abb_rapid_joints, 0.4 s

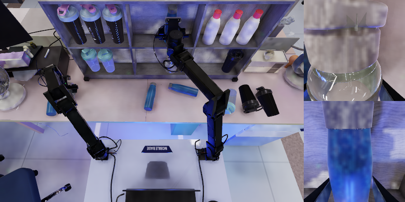R joints 31 117 119 0 32 -3, 569 -70 401, 100 -1 -2, -1 -100 1, 61. L joints 36 130 112 -66 -7 24, 365 586 45, -3 13 -99, 20 -97 -14, 85. Camera -162 25 952, 47 1 -88, 0 -100 -1
T_ROB_R: MoveAbsJ [31.3,117.3,119.1,0.1,31.9,-2.5], vmax, fine, tool0;
T_ROB_R: g_MoveTo 61.3;
T_ROB_L: MoveAbsJ [35.8,129.7,112.1,-66.4,-6.8,24.1], vmax, fine, tool0;
T_ROB_L: g_MoveTo 84.9;

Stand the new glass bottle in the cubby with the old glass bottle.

T_ROB_R: MoveAbsJ [34.4,105.5,102.4,5.0,33.5,-3.5], vmax, fine, tool0;
T_ROB_R: g_MoveTo 61.8;
T_ROB_L: MoveAbsJ [33.2,121.2,107.9,-66.4,-7.2,23.4], vmax, fine, tool0;
T_ROB_L: g_MoveTo 44.4;
